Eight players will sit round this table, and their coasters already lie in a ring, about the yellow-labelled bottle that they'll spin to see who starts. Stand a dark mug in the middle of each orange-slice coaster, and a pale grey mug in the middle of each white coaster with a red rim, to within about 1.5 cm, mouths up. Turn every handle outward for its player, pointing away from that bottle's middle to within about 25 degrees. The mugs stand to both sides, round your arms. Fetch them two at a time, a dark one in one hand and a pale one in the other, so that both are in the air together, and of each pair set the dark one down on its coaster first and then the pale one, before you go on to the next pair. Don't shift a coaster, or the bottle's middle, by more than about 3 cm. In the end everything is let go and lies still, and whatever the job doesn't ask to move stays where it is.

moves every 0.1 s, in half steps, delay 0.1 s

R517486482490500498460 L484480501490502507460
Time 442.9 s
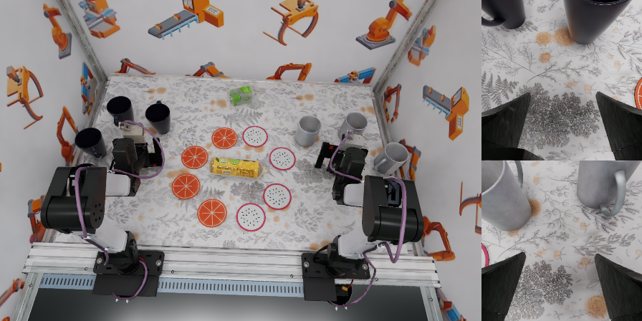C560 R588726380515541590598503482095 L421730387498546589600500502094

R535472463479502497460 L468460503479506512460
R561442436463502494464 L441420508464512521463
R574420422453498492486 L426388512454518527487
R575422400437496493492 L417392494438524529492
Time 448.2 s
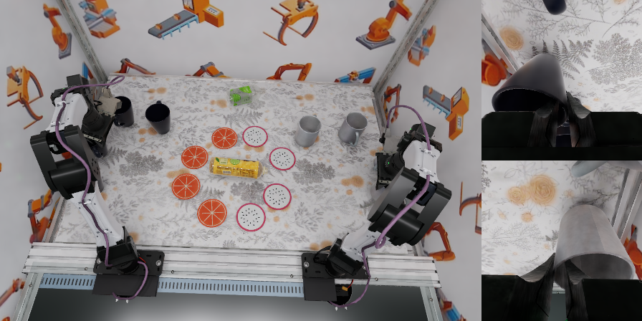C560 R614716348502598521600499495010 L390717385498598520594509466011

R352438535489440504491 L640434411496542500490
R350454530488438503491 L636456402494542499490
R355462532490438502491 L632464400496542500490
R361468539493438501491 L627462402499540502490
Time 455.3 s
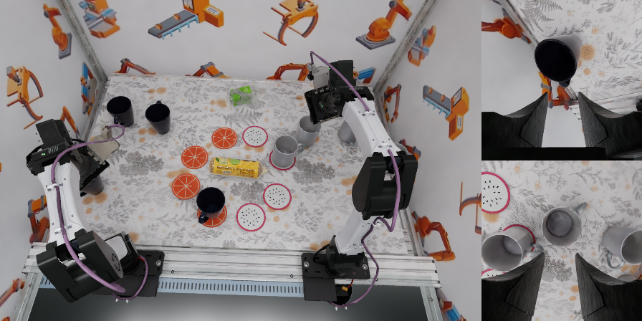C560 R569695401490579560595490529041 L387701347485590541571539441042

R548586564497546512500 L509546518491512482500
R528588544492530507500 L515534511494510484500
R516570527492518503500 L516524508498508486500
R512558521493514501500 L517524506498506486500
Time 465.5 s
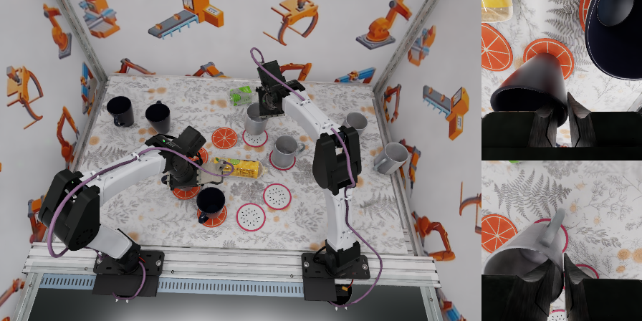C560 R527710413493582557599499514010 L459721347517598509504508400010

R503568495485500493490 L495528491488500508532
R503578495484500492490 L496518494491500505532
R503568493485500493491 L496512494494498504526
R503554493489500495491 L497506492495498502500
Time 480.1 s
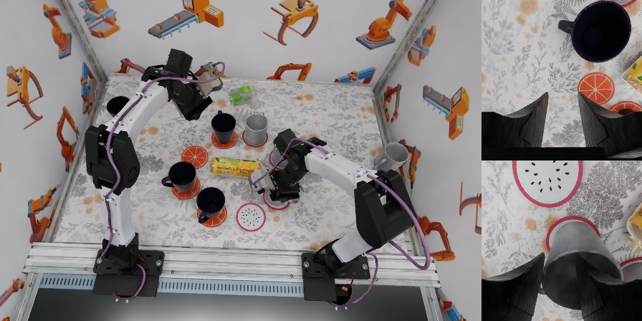C560 R534723341460591487469500595041 L464701408538584539554514417042

R520392490540504518500 L352486533500426485500
R566408500532514506500 L351488532500426485500
R611438512519524493500 L351494530500426485500
R646478519499532478500 L353496531500426485500
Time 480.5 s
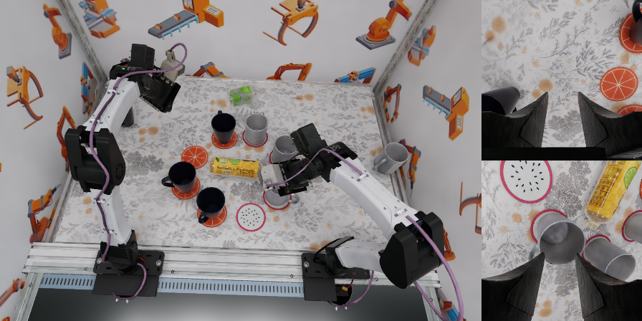C560 R537703345449585513475471592042 L439700415526582551582509444042

R658500511489532471500 L353498531502424486500
R659510503483530466500 L353498536505424485500
R660518501478530466500 L350500543505424485500
R658522501476530467500 L352512548505424485500
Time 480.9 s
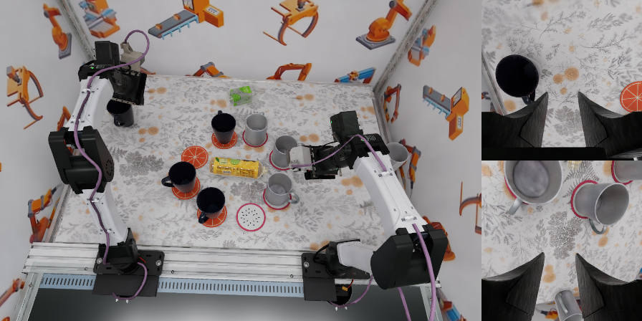C560 R560698354460587527493467594042 L414697419510580560598503479042

R657522500476530467500 L351530546501424483500
R654518501475528469500 L374552534497434483500
R652518500474528470500 L394562528496442485500
R650518499473530472500 L439568518492462490500
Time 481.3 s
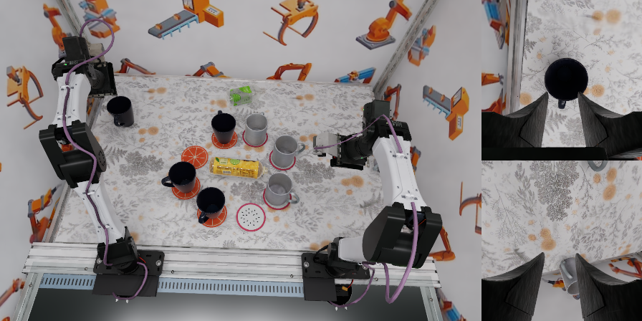C560 R585697361477592531507470595042 L391698425493578562599496515042

R649520496475530473500 L472568513490478493500
R648520496474530475500 L490550511493488497500
R648522496474532475500 L496534509495492497500
R644526498473532477500 L497522507
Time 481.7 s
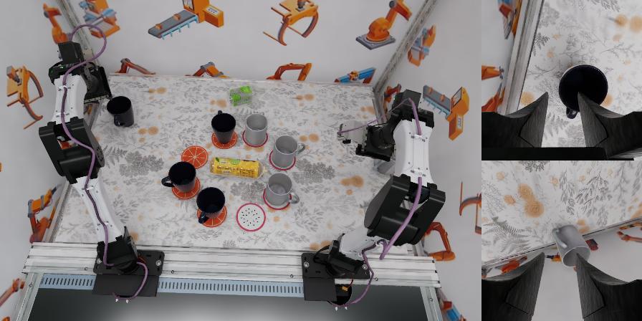C560 R610696368493595531520471594042 L385705426489581558596494527042

R640532498473532478500 L497520507
R618546493470528484500 L498526504
R599558486469524490500 L499526502
R557564476469516496500 L499524502
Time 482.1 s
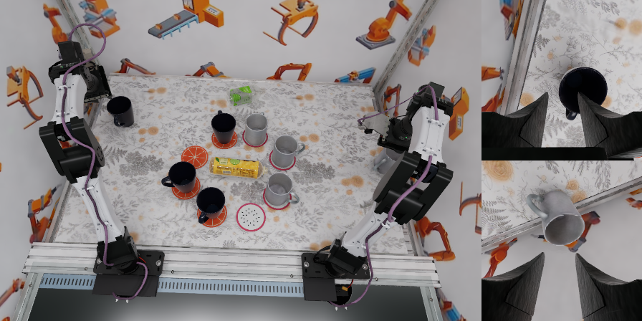C560 R631699374506596526531474591042 L385705427488580558596493528042

R528566469469510501500 L501516503
R508550464473508501500 L501508503
R503534466478506501500
R501524465482506501500 L504498502
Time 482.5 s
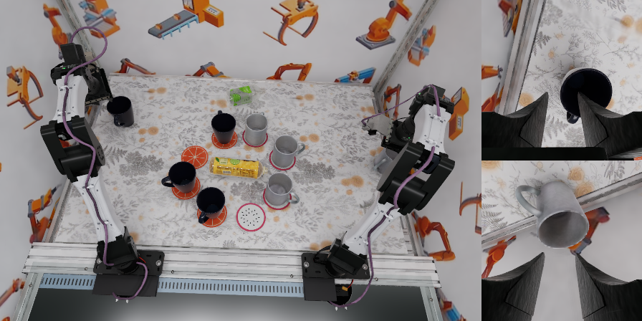C560 R636705374507598519534480592042 L384708427488582556595494530042

R500522467482506501500 L504498502
R500522467482506501500
R500524467482506501500
R501522470484506501500
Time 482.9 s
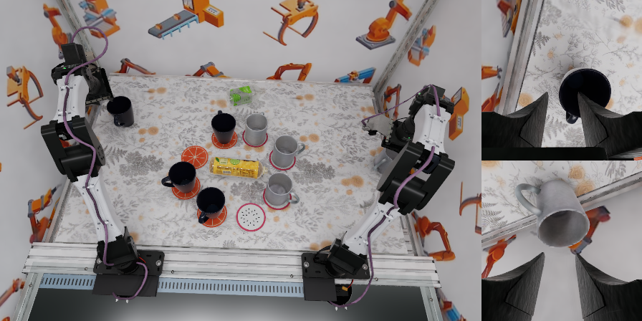C560 R637705374508598519534480592042 L385708427488582557595494530042

R497522472486504502500
R494518475488504503500
R494514480492502503500
R493510486494502504500
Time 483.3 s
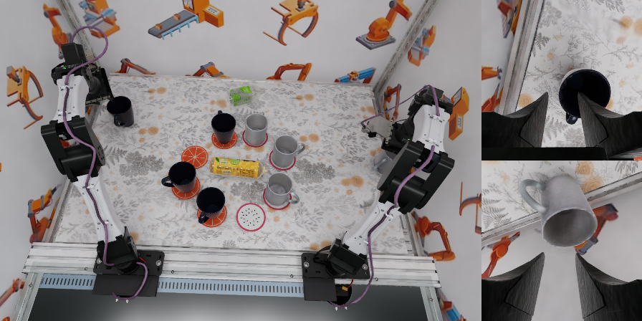C560 R637707372509599514536484592042 L385708427488581557595494529042

R494506493
hold
hold
hold
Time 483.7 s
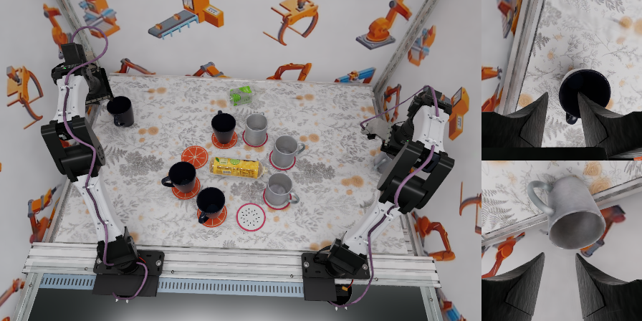C560 R636708370508599511537487592042 L385708427488581557595494529042

hold
R501526498496500505500 L501524498496502498500
R501554494490500508500 L503548499491502496500
R500572491484500510500 L503568497487502494500
R499576493483500512500 L504586495483502494500
R500554500490500508500 L506586492483502494500
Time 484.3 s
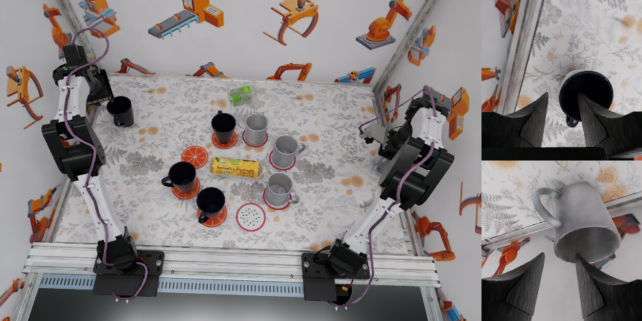C560 R636716368503600504538495593042 L384712427488582555595494530042

R501538503495500506500 L504576491483502494500
R502518505 L506558492487502494500
R501508507 L505544494491502496500
R501504507 L504530495493502497500
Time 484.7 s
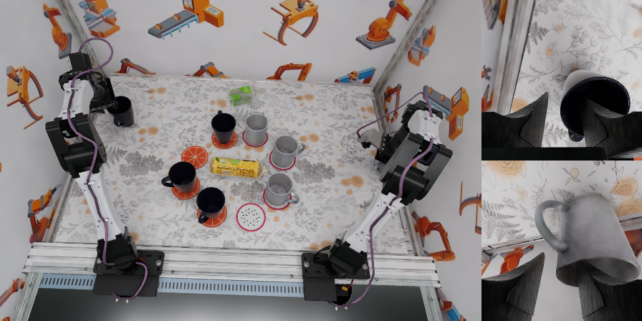C560 R636723367499600498538502592042 L385721427490586550595494530042

R500504509502498501500 L504524495495502497500
R500506509502498501487 L504524495495502497487
R500504509502498501487 L504524495495502497487
R500502509504498500478 L504526495495502497478
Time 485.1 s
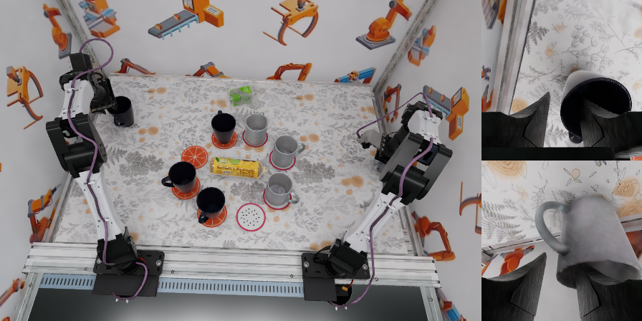C560 R636723367499600497538503592033 L385721427490586550595494530033

R502498510504498500486 L505526494493502497486
R500498509504498500491 L505524494495502497491
R501498507 L503518495
R501498507 L501510494
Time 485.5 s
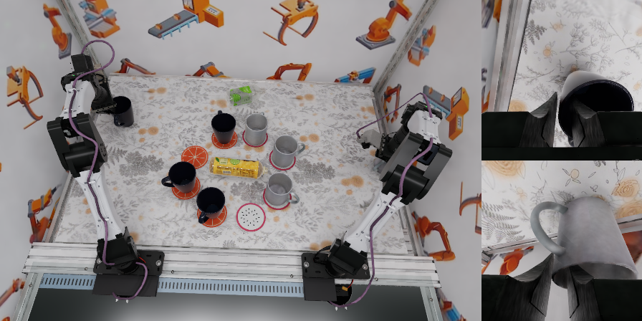C560 R636724367499600498538503592015 L385723427491587549595493530016

R501498507 L499504497
R502498505503498499485 L499502497498500499484
R502498505503498499485 L497502497498500499484
R500498504503500499488 L497502497498500499490
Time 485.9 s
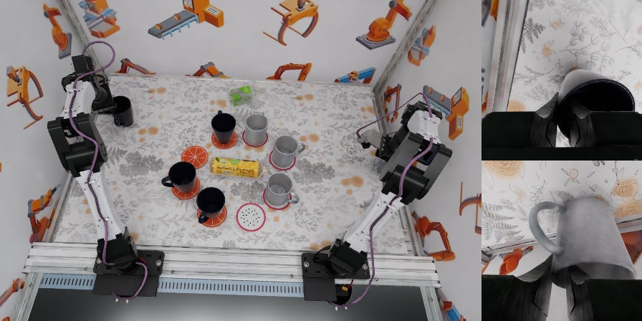C560 R636724368499600498538502592012 L386724426491587548595493529010

R500498504503500499488 L499502497498500499490
R500498504503500499488 L501502498498500499490
R503470508509500495490 L498474499504500502490
R504440511516500490490 L497446503509500504490
R472408498515490491490 L528416491509518504490
R441376486513480491490 L558386479507538503490
R400364465509470495490 L597380461505564503490
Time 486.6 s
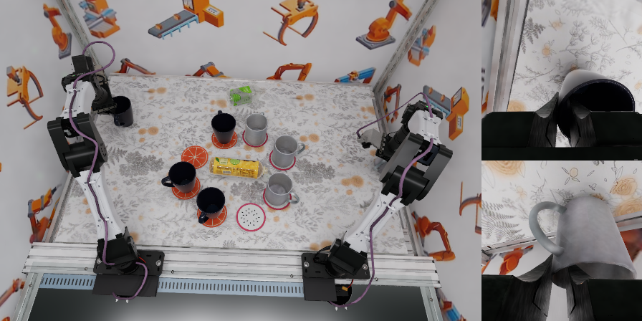C560 R636721367500600500537500593012 L386724426492587548596494528011

R364372450498460499490 L631376450503582499490
R347398431491456505490 L651380449506594496490
R345420420487456505490 L658390445510598493490
R348432414489458504490 L655406437508598493490
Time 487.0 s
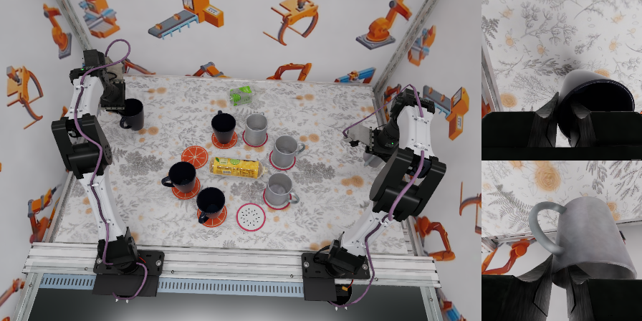C560 R616704363501600502518497598012 L403716420508590543600495492010

R351432413492458503490 L650416433508598493490
R354432415499458502490 L647418434510598492490
R357434414501460503490 L647420429511598490490
R357442409503462503490 L649420426514598489490
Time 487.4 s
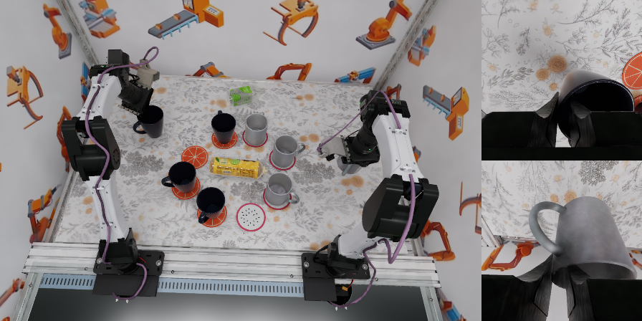C560 R592695354500600500491500600012 L425713412527591532585493447010

R358448408505464504490 L648420423515598487490
R361456405506466505490 L644424423518596489490
R366462405508466506490 L637426422519594487490
R370470405506468507490 L621434428524586487490
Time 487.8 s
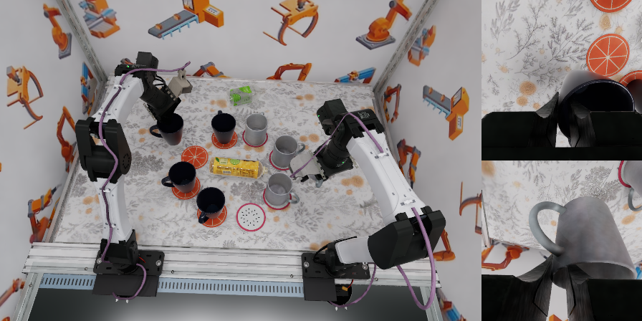C560 R566688343498600505462495592012 L447711404541590518551495414010

R374476406502468505490 L606440437526578486490
R376486412500468504490 L583458448524562487490
R375490418501468507490 L567470465522552486490
R381520443505470513490 L544476481516534485490
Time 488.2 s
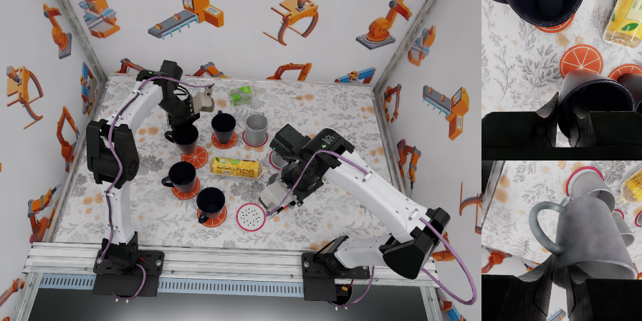C560 R542687329495600504437494578012 L462713395546589506516498401010

R381546467510472520490 L528476493510520487490
R398576497515478525490 L521466498509510486490
R409592515519482526490 L520464496506506487490
R426586527517488525490 L517464492504506486490
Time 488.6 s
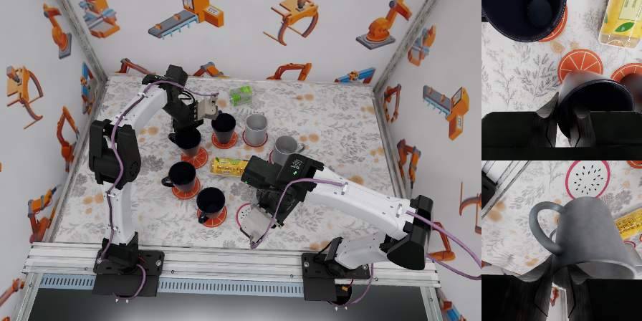C560 R528697321492600502424492565012 L464715395547588504506501400010

R432572532516490523490 L518464491503504488490
R443548529512492517490 L518464491501504487490
R454534523507494508490 L516466490501504487490
R466512517506496505490 L515466491503504488490
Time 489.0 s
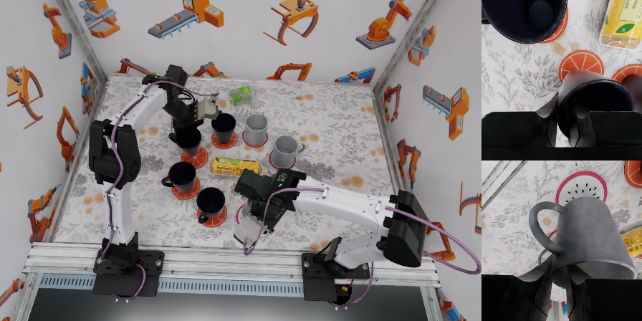C560 R523711323489599504422490562012 L465715395548588504506502400010

R474500512508496506490 L511468494504504491490
R480490510507498508490 L506470496505502494490
R481486509507498510490 L503474497
R481488507507498508490 L501480498
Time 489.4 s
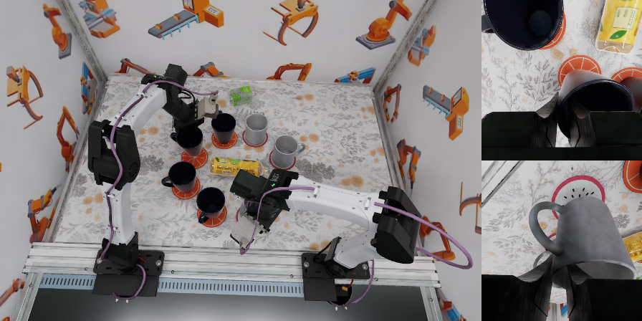C560 R522714324490599503422490562012 L466713394552586504504502400010

R483488508507498508490 L499492497
R484488506507498508490
R489488506506498507490 L497504497
R493488506505498504490 L497504497
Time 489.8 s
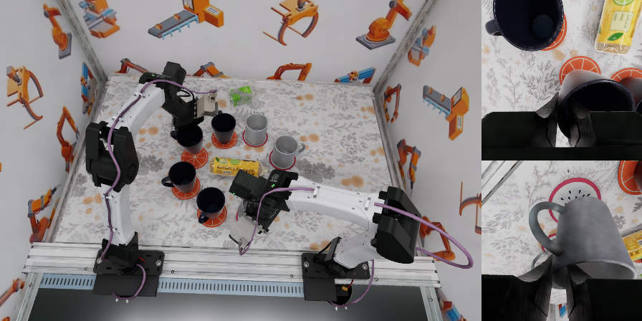C560 R520714324489599504421488561012 L466711394553585506504504400010

R495490506 L498504499
R497490505 L498504499
R497490505 L498504499
R497490505
